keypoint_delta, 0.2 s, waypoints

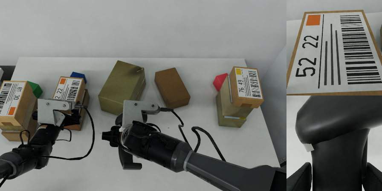R -34 643 279, -18 90 40, 98 18 4, 53. L -239 664 399, 10 39 92, 99 0 -11, 80. Camera 779, 2 83 55, 100 -3 0

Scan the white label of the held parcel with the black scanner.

R491549492578513509499486509 L498521498458503504539502495
